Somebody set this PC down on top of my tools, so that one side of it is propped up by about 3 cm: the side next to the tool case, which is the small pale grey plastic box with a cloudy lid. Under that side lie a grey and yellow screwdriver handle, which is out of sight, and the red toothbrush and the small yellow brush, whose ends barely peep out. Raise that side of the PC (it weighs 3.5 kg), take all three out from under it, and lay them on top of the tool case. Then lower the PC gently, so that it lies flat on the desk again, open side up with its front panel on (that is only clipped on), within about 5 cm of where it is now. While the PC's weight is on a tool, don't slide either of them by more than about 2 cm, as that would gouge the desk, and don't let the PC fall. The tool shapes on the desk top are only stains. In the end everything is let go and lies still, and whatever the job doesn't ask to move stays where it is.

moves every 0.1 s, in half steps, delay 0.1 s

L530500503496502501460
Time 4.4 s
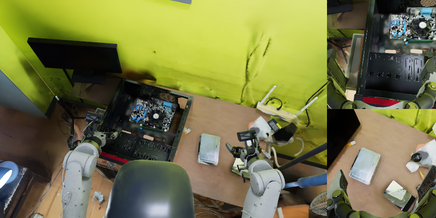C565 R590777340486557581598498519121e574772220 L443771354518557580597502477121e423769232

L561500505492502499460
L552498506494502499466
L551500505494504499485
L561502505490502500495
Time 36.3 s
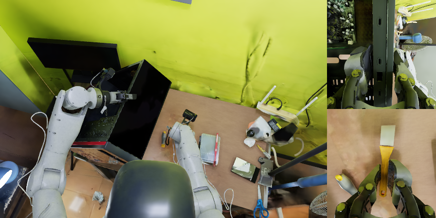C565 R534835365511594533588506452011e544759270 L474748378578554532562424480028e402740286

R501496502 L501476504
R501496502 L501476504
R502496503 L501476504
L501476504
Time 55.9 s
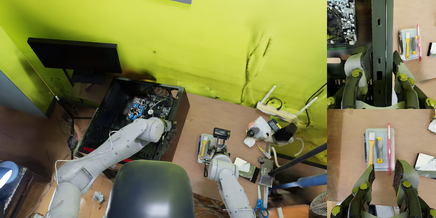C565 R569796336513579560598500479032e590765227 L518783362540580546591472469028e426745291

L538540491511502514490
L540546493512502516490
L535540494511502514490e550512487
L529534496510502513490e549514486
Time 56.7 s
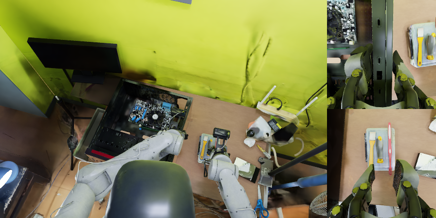C565 R569796336512579560598501479032e591765227 L528800359525583551594491468028e442748288

L517514500508502507490
L514512499506502505490e525510484
L511504502507502502490e520512483
L511502502506500501490
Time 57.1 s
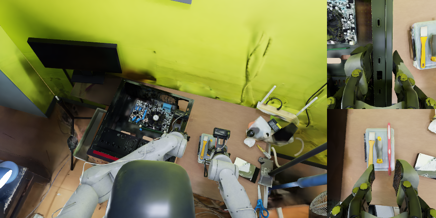C565 R569796336513579560598500479032e592764228 L529804358521583552594496467028e446749287

L511504502505502504490
L513504500505502504490
L513504500505502504490
L512510499505502504490
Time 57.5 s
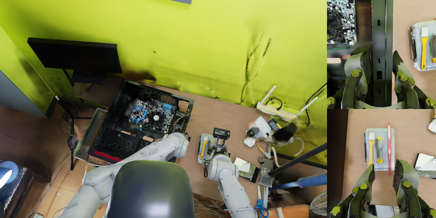C565 R569796336512579560598500479032e592764228 L530805358520583553595498468028e448749285

L510512497505504504490e516508485
L506510495e510510487
L503510490
L503510490
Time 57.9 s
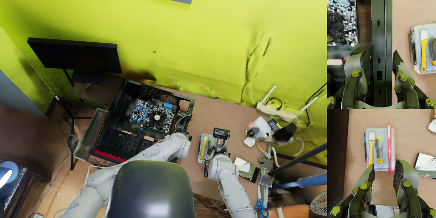C565 R569796336512579560598500479032e592764228 L532805359519581555595499468028e451750284

L503510490
L503510490
L503510490
L501510492
L501510492
L501510492498502501539
L501510492498502501539
L500510493498500501534
L494512495498498501514
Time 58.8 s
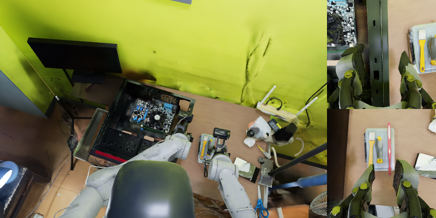C565 R569796336512579560598500479032e592764228 L533805359520581555594499466052e451750284

L495510496
L496506498
L496504501
L497502500
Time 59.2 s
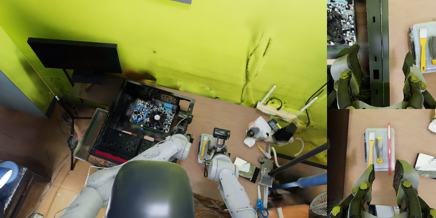C565 R569796336512579560598500479032e592764228 L532806358520581555594500467066e451750284

L497480500
L497456500
L501422502
L500404497
L500398493e489484518
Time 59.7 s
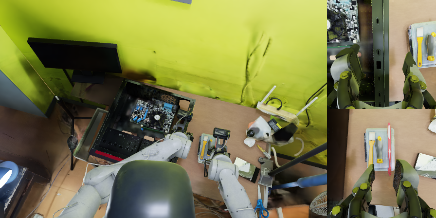C565 R569796336512579560598500479032e592764228 L531797357519582554595500468066e449748286

L497398490e492484516
L498416487
L498430491
L498462497
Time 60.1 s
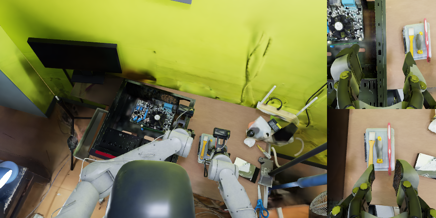C565 R569796336512579560598500479032e592764228 L531780354519582554594500467066e447745290

L500484500
hold
hold
hold
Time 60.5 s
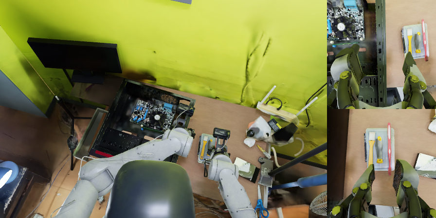C565 R569796336512579560598500479032e592764228 L531776354519582555594500467066e446743291

hold
hold
hold
hold
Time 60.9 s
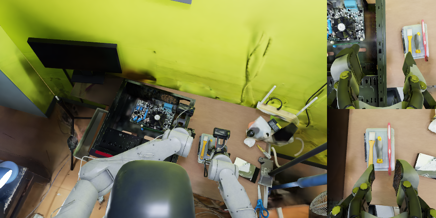C565 R569796336512579560598500479032e592764228 L531776354519581555594500467066e446743292

hold
hold
hold
hold
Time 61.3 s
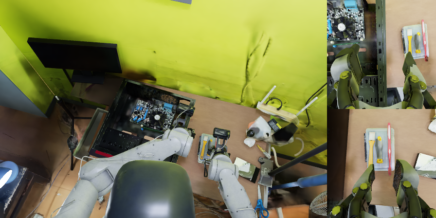C565 R569796336512579560598500479032e592764228 L531776354519581555594500467066e446743292

hold
hold
hold
hold
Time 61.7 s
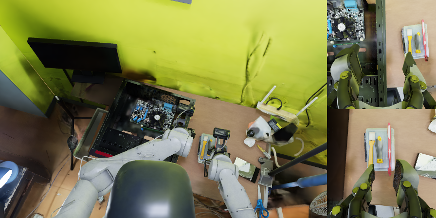C565 R569796336512579560598500479032e592764228 L531776354519581555594500467066e446743292

done
